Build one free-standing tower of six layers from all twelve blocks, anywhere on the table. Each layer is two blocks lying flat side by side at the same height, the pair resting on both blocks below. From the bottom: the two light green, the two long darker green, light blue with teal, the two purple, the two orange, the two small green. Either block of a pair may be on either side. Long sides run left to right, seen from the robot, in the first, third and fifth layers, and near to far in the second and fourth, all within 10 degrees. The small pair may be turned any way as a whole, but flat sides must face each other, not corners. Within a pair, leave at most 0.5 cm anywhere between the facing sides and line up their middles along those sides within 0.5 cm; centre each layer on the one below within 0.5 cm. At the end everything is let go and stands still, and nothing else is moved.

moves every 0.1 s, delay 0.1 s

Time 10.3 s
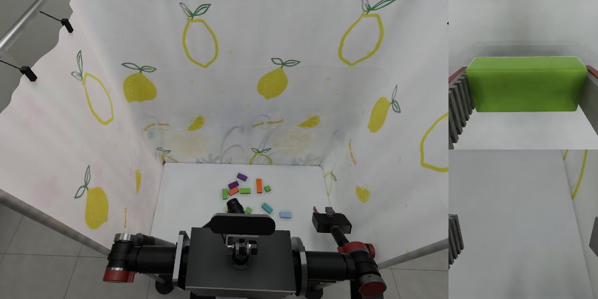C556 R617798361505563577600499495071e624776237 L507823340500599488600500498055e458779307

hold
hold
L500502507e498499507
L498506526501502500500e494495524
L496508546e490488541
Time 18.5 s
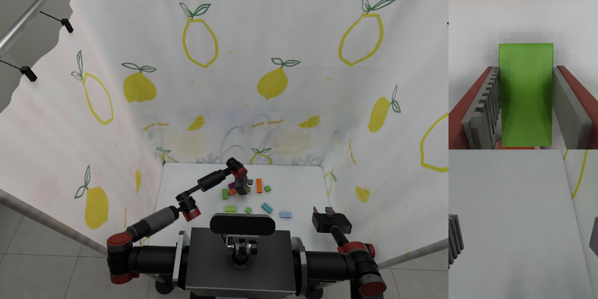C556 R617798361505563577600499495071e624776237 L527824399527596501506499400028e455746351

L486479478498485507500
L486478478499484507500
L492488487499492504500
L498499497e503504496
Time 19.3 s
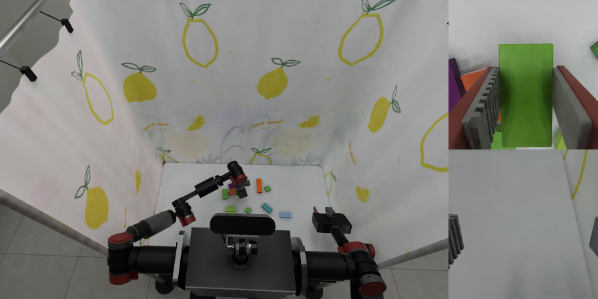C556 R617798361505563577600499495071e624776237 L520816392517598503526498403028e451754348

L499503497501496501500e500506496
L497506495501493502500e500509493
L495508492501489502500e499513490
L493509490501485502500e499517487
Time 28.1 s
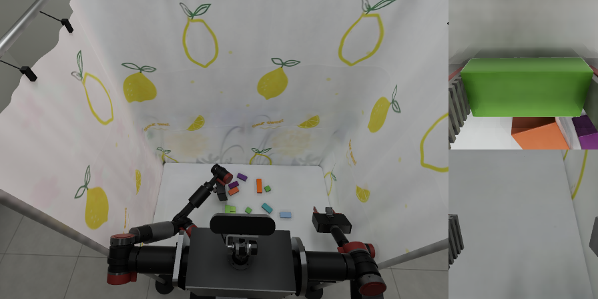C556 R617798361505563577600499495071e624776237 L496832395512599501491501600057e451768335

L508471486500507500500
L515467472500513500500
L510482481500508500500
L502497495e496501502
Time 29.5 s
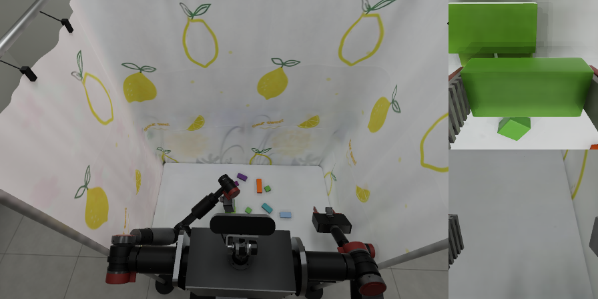C556 R617798361505563577600499495071e624776237 L509823369512599499502501600057e453774327

L502501496
hold
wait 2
L499505500
L499509500
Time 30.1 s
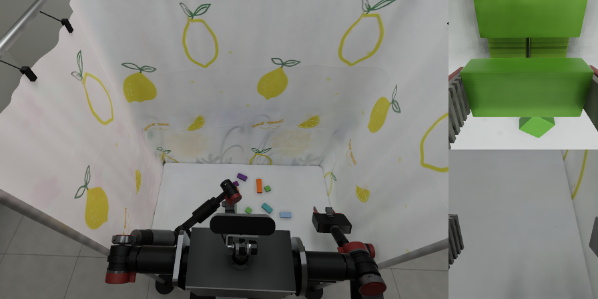C556 R617798361505563577600499495071e624776237 L509823369512599499502501600057e453775324

L499511500
L500513500
L499510500
L497506500
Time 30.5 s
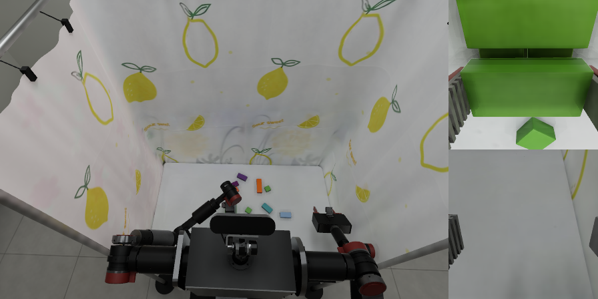C556 R617798361505563577600499495071e624776237 L509828369512599499501501600057e451776324

L497504500
L499503500
L500502500500500500514e503501495
L500501500500500500514e504501495
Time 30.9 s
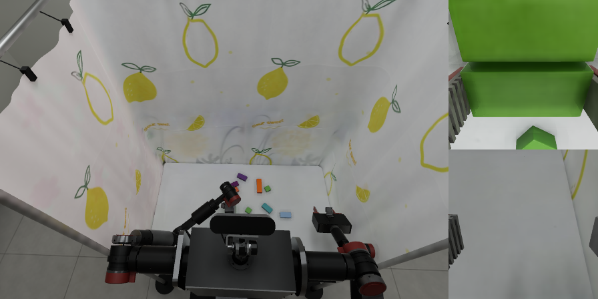C556 R617798361505563577600499495071e624776237 L508830369512599500501500600063e451776323

L500500500500499500507
hold
hold
hold
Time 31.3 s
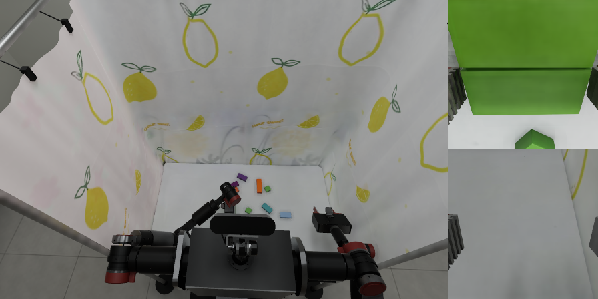C556 R617798361505563577600499495071e624776237 L508830369512599500501500600071e452776323

L500489500
L500478500
L488472509
L475467520
L484480514
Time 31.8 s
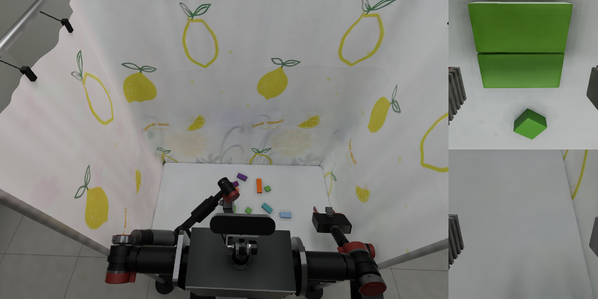C556 R617798361505563577600499495071e624776237 L503818373512599499501501600071e452775325

L497495503
hold
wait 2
L490497509e494498508
L464486529499501502500e481490525
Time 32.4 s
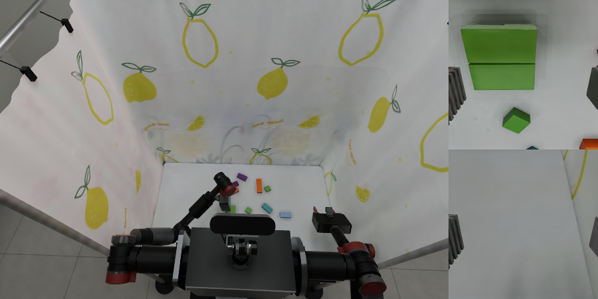C556 R617798361505563577600499495071e624776237 L501816375513599499501501600071e449772331

L439468549e469479543
L430451558e462470549
L437445551501499499500e465466544
L460458532502499498500e476475528
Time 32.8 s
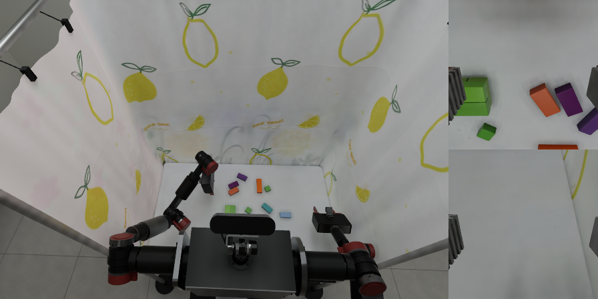C556 R617798361505563577600499495071e624776237 L474798397511599498502501600071e439764345

L485483512e490490510
L497497502
hold
hold
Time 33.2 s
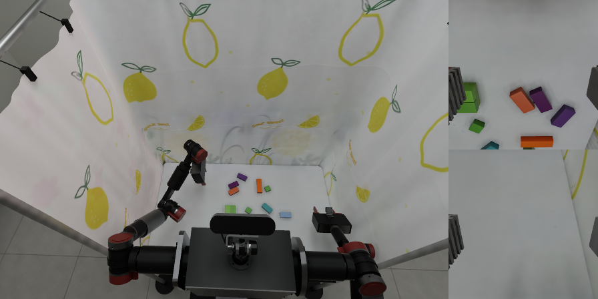C556 R617798361505563577600499495071e623777239 L470794401512599500501500600071e434759350

hold
R499504500499500501500e498503503
R495516501495501502500e493509511
R488528503491503503500e487518523
R479536505487503505500e481523533
R470540506484502506500e476525543
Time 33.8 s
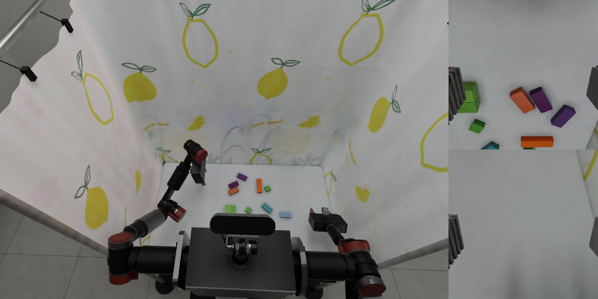C556 R612809362503573568600503492071e618782247 L470794401512599500501500600071e434759350

R461538507483500505500e473523549
R455532507482499503500e471520554
R454522506483498501500e471515557
R457512505484497499500e473509555
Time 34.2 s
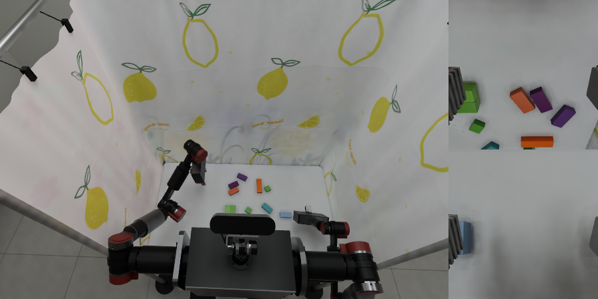C556 R594824364499589546599506491071e608790269 L470794401512599500501500600071e434759350

R462504504486497497500e475504551
R470498503489497496500e479500543
R479495502492498497500e485498532
R489495502496499498500e491498518
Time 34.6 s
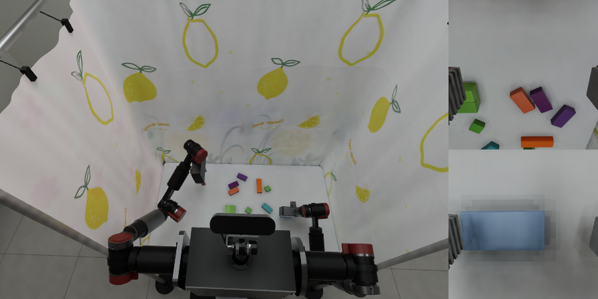C556 R581825365501596528600501494071e599792287 L470794401512599500501500600071e434759350

R496498501e497499506
hold
hold
hold
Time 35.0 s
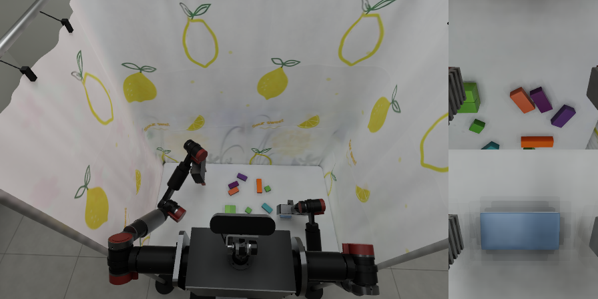C556 R580824366502596528600500495071e598791290 L470794401512599500501500600071e434759350

hold
R498505498
R497511496
R498508497
R499506499
R500507499
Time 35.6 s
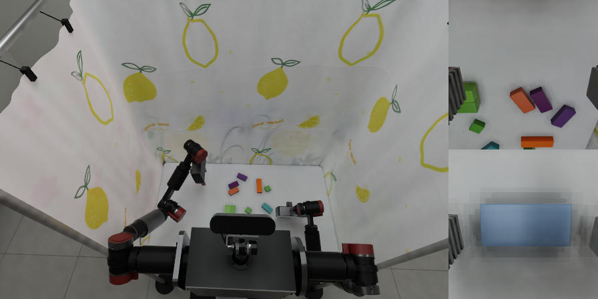C556 R579828365501596527600500495071e598792287 L470794401512599500501500600071e434759350

R500510499
R500513500
R499508500
R500504500
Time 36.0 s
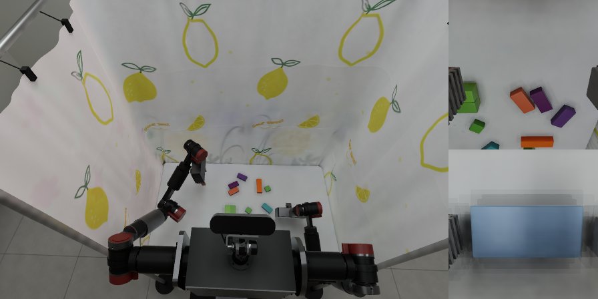C556 R579832364502596527600500495071e598792285 L470794401512599500501500600071e434759350

R500504500
R500503500500500500480
R500501500500500500480
R500500500500500500489
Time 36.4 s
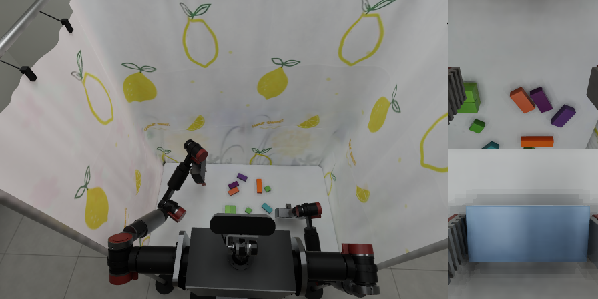C556 R579833365502596527600500495057e598792285 L470794401512599500501500600071e434759350

R500500500500500500494
R500500500500500500494
R500500500500500500494
R500489500500500500504
R500478500
R490477501499497507500
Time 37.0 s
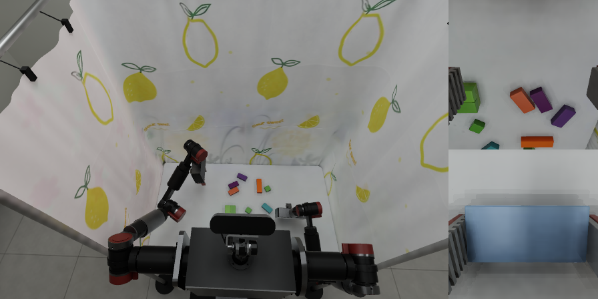C556 R579829364502596527600500495057e598792287 L470794401512599500501500600071e434759350

R480479502497495514500
R487488501498497509500
R497497501
hold
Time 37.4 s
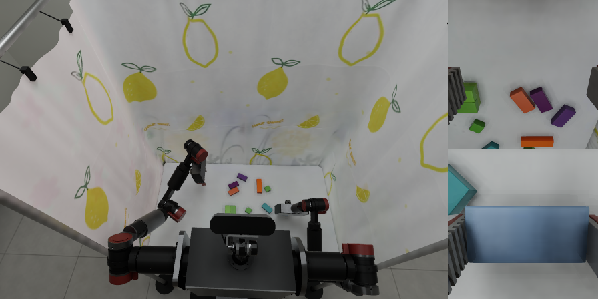C556 R574823365489596525599512499057e596791291 L470794401512599500501500600071e434759350

hold
R493499501500500501500e498499503
R476499505499499503500e493498510
R454498509498498505500e487496519
R436495511498497506500e481493527
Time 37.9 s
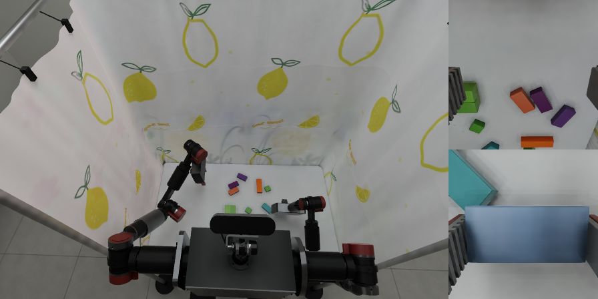C556 R564823367484596523599516500057e593790296 L470794401512599500501500600071e434759350

R424492509497496505500e477489532
R418491505497495503500e474485536
R419491501498495501500e473481537
R427493497499497497500e472478536
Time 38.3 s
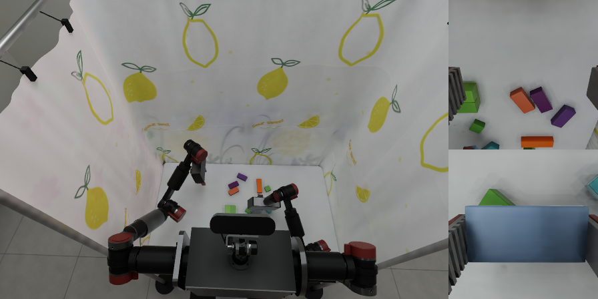C556 R529820370478596517598521504057e583784310 L470794401512599500501500600071e434759350

R439496497501499494500e472475535
R452499499502501492500e474473531
R466501502504503490500e476473527
R478502507506504490500e480475522
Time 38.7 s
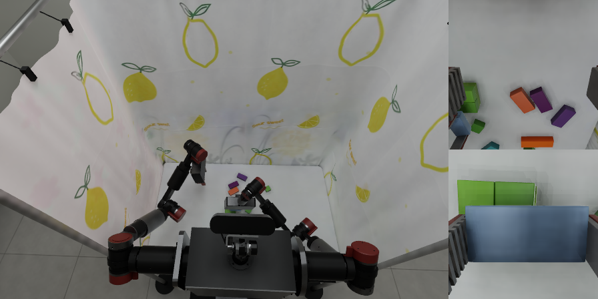C556 R508820370490598520600509502057e573773323 L470794401512599500501500600071e434759350

R487502510506504492500e484478517
R493500509506504494500e489484512
R497500506504503496500e493490506
R499500503e497497502
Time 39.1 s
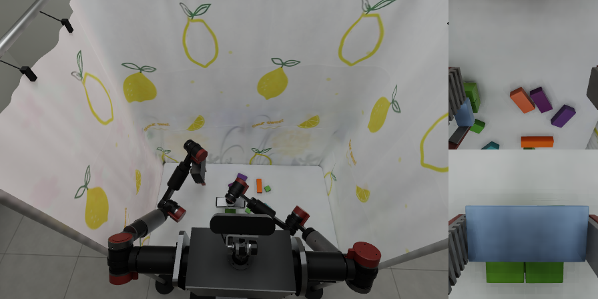C556 R504821374501596527600500496057e568766329 L470794401512599500501500600071e434759350

hold
hold
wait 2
R501503498
R501506497
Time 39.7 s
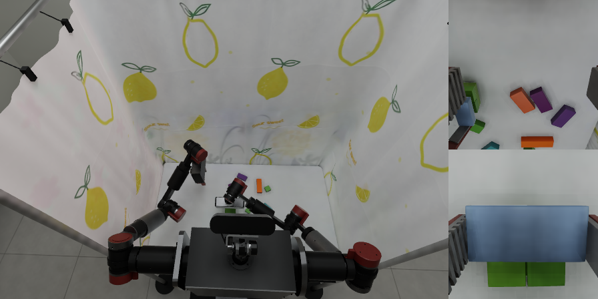C556 R504821373502596527600500496057e567766330 L470794401512599500501500600071e434759350

R500508498
R500508499
R500506499
R500503500
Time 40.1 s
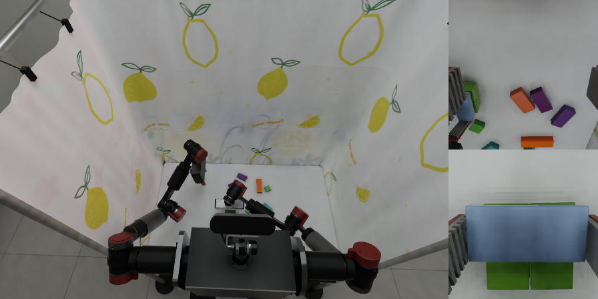C556 R504824373501596527600500496057e567767329 L470794401512599500501500600071e434759350

R500501500500500500514
R500501500500500500514
R500501500500500500507
hold
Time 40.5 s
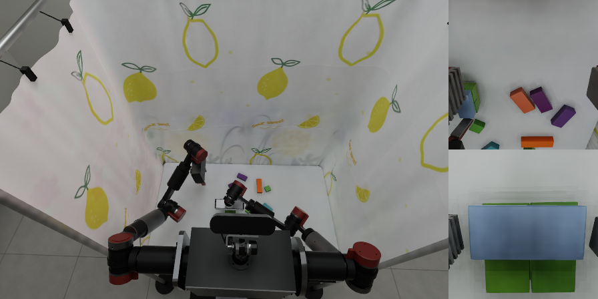C556 R504824373501596527600500496071e567766329 L470794401512599500501500600071e434759350

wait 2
R500489500
R500478500
R509476501499507501500
R519479502499515501500
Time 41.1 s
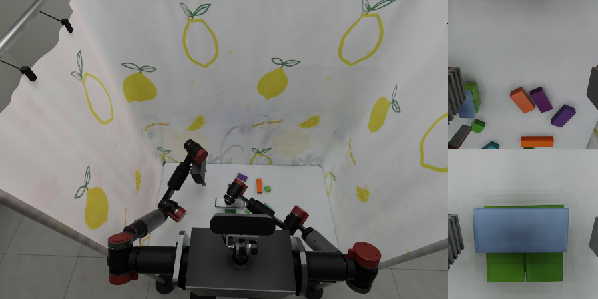C556 R505817372502596526600500492071e567766330 L470794401512599500501500600071e434759350

R512489501499510501500e500502497
R503498500e498503495
hold
hold
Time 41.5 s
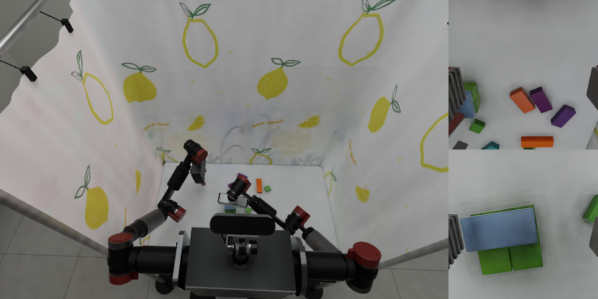C556 R509815373504597526598501482071e568767329 L470794401512599500501500600071e434759350

hold
R512503503500504500500e506505499
R543511509499517500500e524517497
R578521512499531500500e542529492
R599524508500537499500e553534485
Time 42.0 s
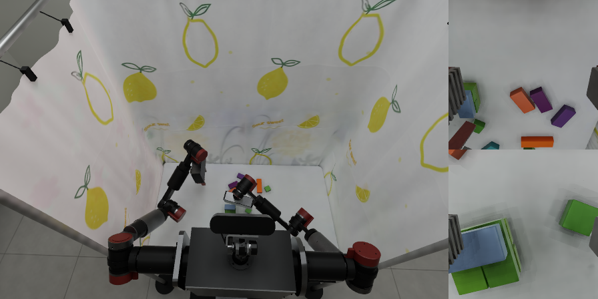C556 R526819376509597524591502458071e576772327 L470794401512599500501500600071e434759350

R597521501501534498500e551529481
R567514497501522498500e534518485
R528506498500508498500e514507494
R505501499
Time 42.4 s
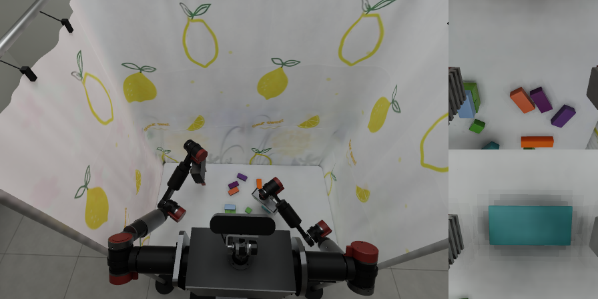C556 R555825375519596519572500430071e591781322 L470794401512599500501500600071e434759350

hold
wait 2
R500506500
R500512500
R500511499
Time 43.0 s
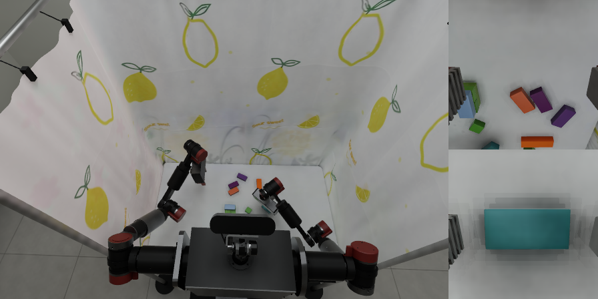C556 R555827375519596520572500430071e592781321 L470794401512599500501500600071e434759350

R501511499
R501513500
R500508500
R500504500
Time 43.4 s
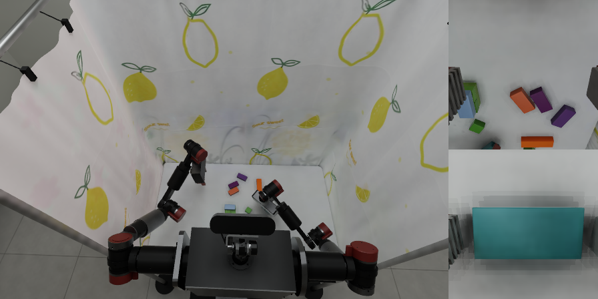C556 R555831374519596519572499430071e592782319 L470794401512599500501500600071e434759350

R500504500
R500502499500500500481
R500500500500500500481
R500500500500500500489
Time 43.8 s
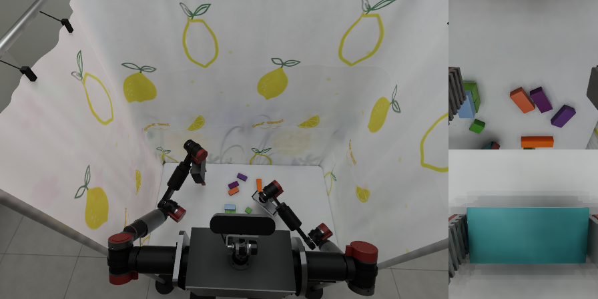C556 R555832375519596519572500430058e592783319 L470794401512599500501500600071e434759350

R500500500500500500494
R500500500500500500495
R500500500500500500494
R500489500500500500504
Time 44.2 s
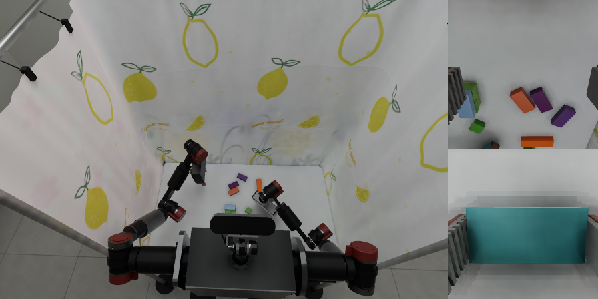C556 R555832375519596519572500430057e592782320 L470794401512599500501500600071e434759350

R500478500
R499465501
R500455500
R500473501
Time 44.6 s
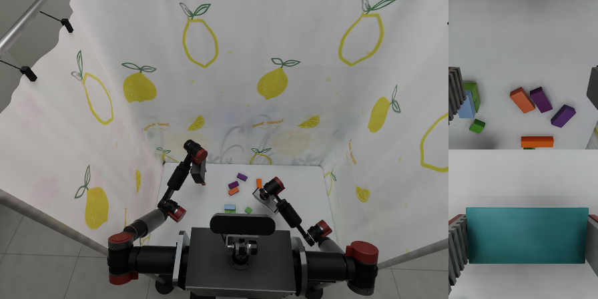C556 R556818374520596519571499430057e591780323 L470794401512599500501500600071e434759350

R499494501
hold
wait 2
R484501499499493501500e493498501
R442503495499476501500e475491503
